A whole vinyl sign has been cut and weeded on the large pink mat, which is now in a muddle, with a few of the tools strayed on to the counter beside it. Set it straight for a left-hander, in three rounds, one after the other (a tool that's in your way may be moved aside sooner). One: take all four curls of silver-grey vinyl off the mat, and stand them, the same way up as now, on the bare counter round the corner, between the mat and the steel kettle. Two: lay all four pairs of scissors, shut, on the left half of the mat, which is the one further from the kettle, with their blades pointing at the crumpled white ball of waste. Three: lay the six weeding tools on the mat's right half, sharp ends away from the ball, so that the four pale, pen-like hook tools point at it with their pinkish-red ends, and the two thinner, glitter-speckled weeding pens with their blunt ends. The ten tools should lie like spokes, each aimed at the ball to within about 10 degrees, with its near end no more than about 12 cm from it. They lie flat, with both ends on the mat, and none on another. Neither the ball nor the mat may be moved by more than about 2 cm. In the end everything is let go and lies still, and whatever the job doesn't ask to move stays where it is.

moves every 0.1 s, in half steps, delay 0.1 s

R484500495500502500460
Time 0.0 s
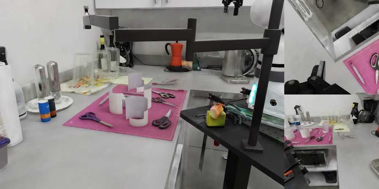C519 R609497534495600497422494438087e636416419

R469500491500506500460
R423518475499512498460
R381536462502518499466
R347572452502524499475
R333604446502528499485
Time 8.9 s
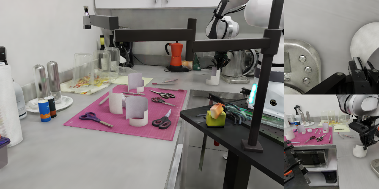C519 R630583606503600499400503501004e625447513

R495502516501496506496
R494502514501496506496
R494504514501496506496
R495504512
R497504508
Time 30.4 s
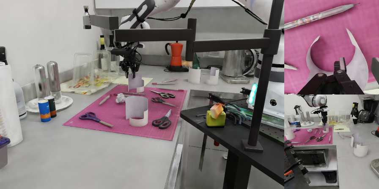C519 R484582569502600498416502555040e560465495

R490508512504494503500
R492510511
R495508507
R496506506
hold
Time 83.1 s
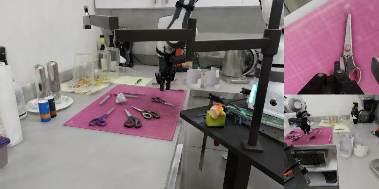C519 R530582511500600499427499431040e583425475

R505492497
hold
hold
R496504502
R497504504
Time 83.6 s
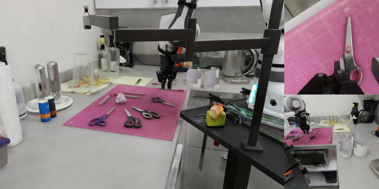C519 R531581510500600500426500433040e584424473

R497504504
R497504504
R496504502
R496504502
R496504502
R497504504
R498520505500498500500
R497536508500496500500
R497558508
R497570508500494500500
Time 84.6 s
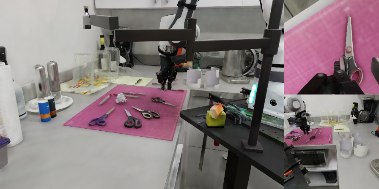C519 R531584510500600500426500433040e582425475

R497570508499492498500
R497552508499492498500
R495542509500492500500
R495534509500494500500
R496532506500494500500
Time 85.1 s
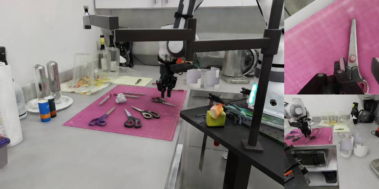C519 R531593511500600500426499432040e576431479

R498530505500494500500
R498528505500494500500
R498520505500494500500
R498518505500494500500
R498518505502494499500
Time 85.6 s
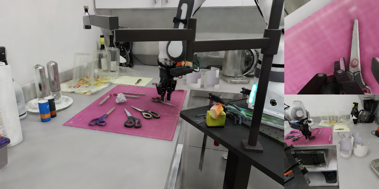C519 R531597511500600499426499432040e574435481

R500520504502494499500
R500518504500494500500
R499512503500494500500
R499508503
R497504504
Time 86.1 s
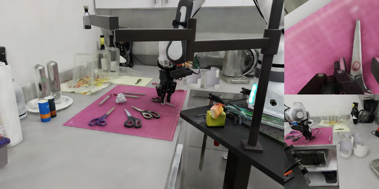C519 R531599511500600500427500432040e572436482

R499504503
R499502503
R500504504
R502502504
hold
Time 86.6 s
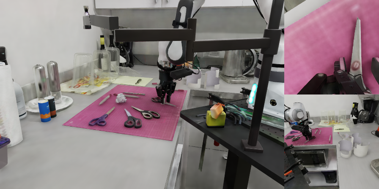C519 R531600511500600500428500431040e572437482

hold
hold
hold
hold
hold
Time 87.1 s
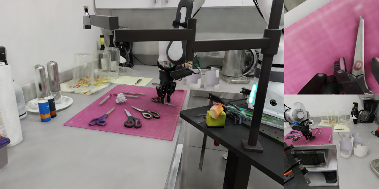C519 R531600512500600500428500430040e572437483

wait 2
R498500496500500500460
R498500496500500500460
R498500496500500500463
R498500496500500500473
R499500498500500500483
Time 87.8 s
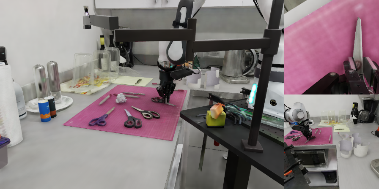C519 R531600512500600500428500430016e572436482

R499500498500500500484
R496490497500500500484
R495480498500498500490
R469450491500482500490
R444420485500466500490
R407394474499444498490
R383378466501426497490
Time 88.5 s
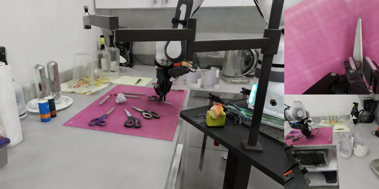C519 R523594509498600500439499420016e573434480

R365394461501414497490
R361418461500408496490
R359454462500406496490
R355484464500406496490
R352520466500404496490
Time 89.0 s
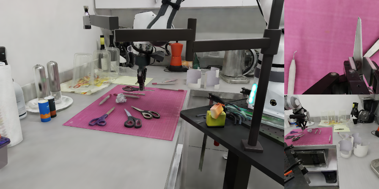C519 R495578500498600500494500400016e573433476

R346546467499404494490
R340568465499404494490
R333580464499404494490
R341584467500410496490
R348584472500418496490
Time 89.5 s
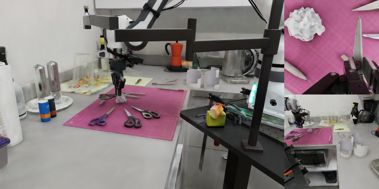C519 R467586492499600500554501416016e561447479

R385576483500438496490
R416566492498458496490
R449552500499476498490
R470538503501488497490
R484524503501494497490
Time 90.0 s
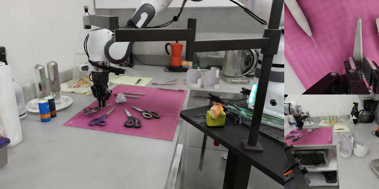C519 R453598489499600499575500434016e551465480

R489514501
R493506499
R495502498
R495500498
R496500497
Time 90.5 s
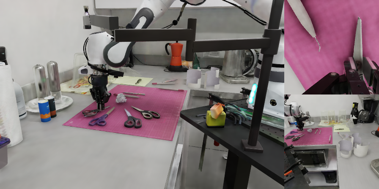C519 R452599489498600499575501434016e550468481

R496500497
R496502497
hold
hold
hold
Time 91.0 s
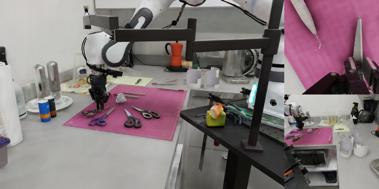C519 R452599489500600499576500435016e549468480

hold
hold
hold
hold
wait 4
R501496497500500500517
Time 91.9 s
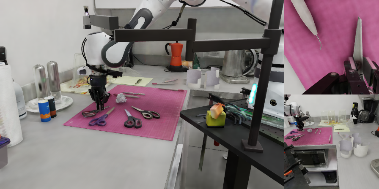C519 R452600489500600499576500435016e549469480

R502496499500500500517
R502486499500500500517
R502476499500500500509
R509444513500510500500
R519414524500520500500
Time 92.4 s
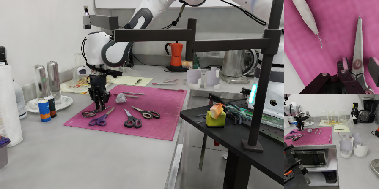C519 R451598490499600500576500435033e550466481

R545394560499548498500
R573384589496572497500
R597406615496594497506
R609430627496604497506
R613462627496610497505
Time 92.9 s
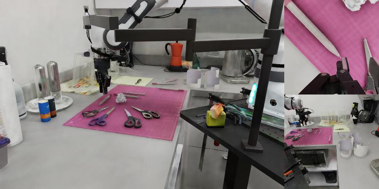C519 R458581509499600501544501410039e556456483

R611484622496612497500
R600496613496610500500
R590502607496606502500
R567512578497584504500
R550518551497564504500
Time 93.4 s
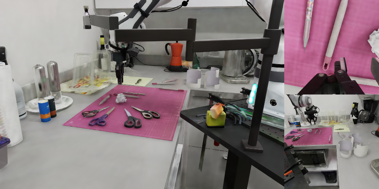C519 R476580535502600501481501402039e562451487

R528516517497540504500
R513512498497526504500
R504508489497516504500
R504506489497512504500
R504506489497510504500
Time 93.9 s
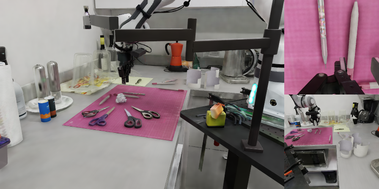C519 R479581539502600500467501406039e563451489

R504506489497508504500
R505506491499506503500
R504502494
R503498496
R502496499
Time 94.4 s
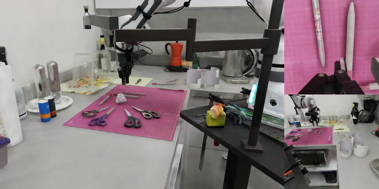C519 R479583538500600500464500407039e564451489

R502494499
R502494499
R502496499
hold
hold
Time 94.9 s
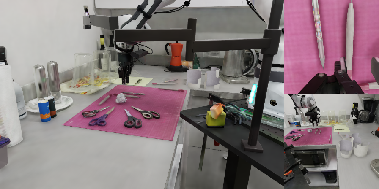C519 R479582537500600500464500407039e564451489

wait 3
R499516503
R497532504500498500500
R496554506
R493568508500496500500
R490574512
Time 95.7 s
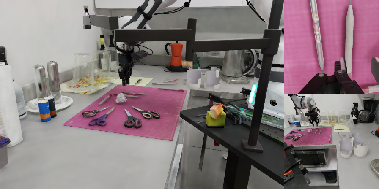C519 R480586537500600499464499407039e563452489

R488570512
R484558517
R484548517503494501500
R482540518503494501500
R484536517503494501500
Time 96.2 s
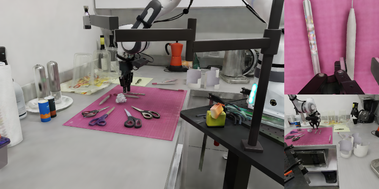C519 R480594536500600498463498407039e561457491

R485530519503494501500
R486530518503494501500
R486532518503494501500
R486534516503494501500
R487530515503494501500
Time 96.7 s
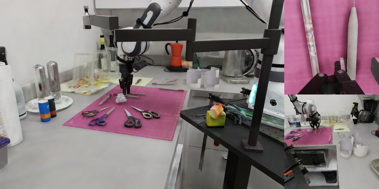C519 R480597536500600498463498407039e560459491

R487524515504494500500
R488518517504494500500
R488516517504494498500
R487516515504494498500
R487516515504494498500
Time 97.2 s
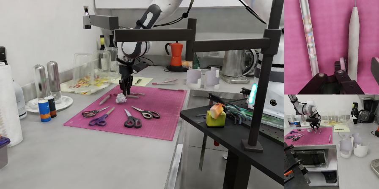C519 R480598537499600498463498407039e560461492

R490516512502494499500
R494512510
R498506505
hold
R503496501
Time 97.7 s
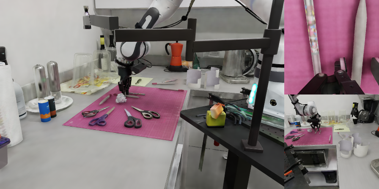C519 R478600538499600500465499406039e559463492

R504496498
R504498498
R504498498
R504498498
hold
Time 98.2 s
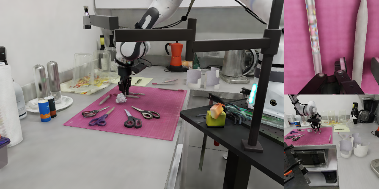C519 R478600538500600499466499406039e559463492

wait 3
R502498499500500500461
R502498499500500500461
R502498499500500500464
R501500497500500500474
R503500496500500500483
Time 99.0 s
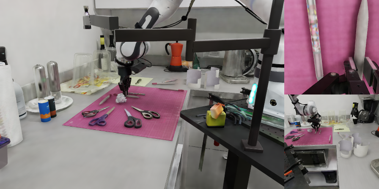C519 R478600539500600500466500406013e559463492

R503500496500500500487
R505488496500498500487
R506476495500498500487
R533454486500482500490
R558432478500468500490
R598432463500448500490
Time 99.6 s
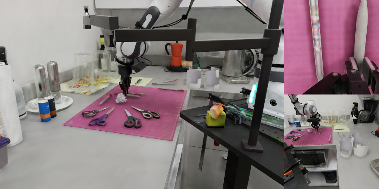C519 R481597538501600500472500404013e562459492

R628438453499434503490
R646466444499426503490
R654492438499424503490
R630512443500436504490
R602524450498448505490
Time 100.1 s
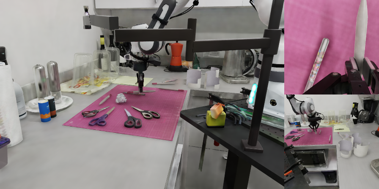C519 R505594531503600500516499401012e571446493

R558524465499466507490
R523522480499480507490
R502514490501490506490
R489510496501496506490
R487508500501498506490
